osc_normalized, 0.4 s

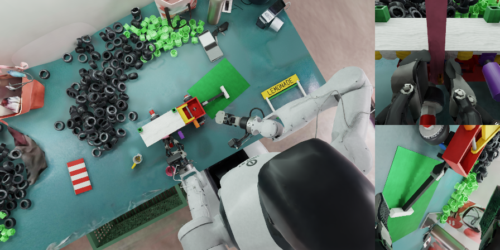R 292 -51 111, 56 56 -62, 36 51 78, 110. L 324 219 100, 100 3 1, 3 -100 1, 15. Camera 296 130 1265, 4 -2 -100, -48 -88 0

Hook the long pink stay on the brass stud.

[0.000, 0.000, 0.000, 0.000, 0.000, 0.000, -0.83, 0.007, -0.030, -0.001, 0.296, 0.009, 0.002, 1.00]
